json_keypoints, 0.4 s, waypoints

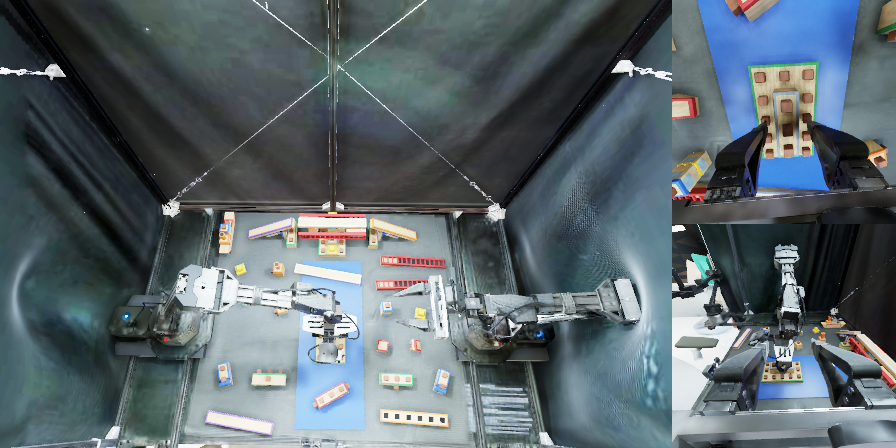R -5 -170 295, -1 100 -6, 100 1 -1, 55. L -24 0 49, -17 -1 -99, 0 100 -1, 52. Camera -248 -11 1233, 45 0 -89, 1 -100 1
{"right": {"points": [-3.5, -289.3, 303.0, -42.3, -170.0, 295.7, 32.6, -169.1, 295.1]}, "left": {"points": [-3.6, 1.7, 167.0, -23.9, 36.7, 48.4, -23.8, -35.8, 49.1]}}

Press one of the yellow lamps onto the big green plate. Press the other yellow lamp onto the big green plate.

{"right": {"points": [13.9, -271.6, 266.0, -16.2, -167.3, 203.1, 57.2, -170.9, 204.9]}, "left": {"points": [-0.8, 0.6, 179.2, -21.4, 34.9, 60.2, -21.2, -38.9, 61.8]}}
